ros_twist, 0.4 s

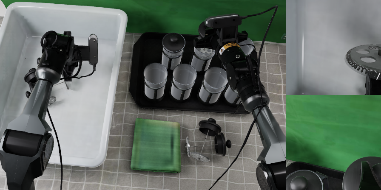R 603 -130 235, 88 24 -40, 26 -97 0, 26. L 518 285 126, 34 11 -93, -93 -10 -35, 4. Camera 14 21 1014, 42 3 -91, 8 -100 0

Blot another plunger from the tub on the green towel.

right_twist: {linear: {x: -0.003, y: 0.005, z: -0.023}, angular: {x: -0.01, y: 0.02, z: 0.03}}
right_gripper: {position: 0.000}
left_twist: {linear: {x: 0.000, y: 0.000, z: 0.000}, angular: {x: 0.00, y: 0.00, z: 0.00}}
left_gripper: {position: 0.000}
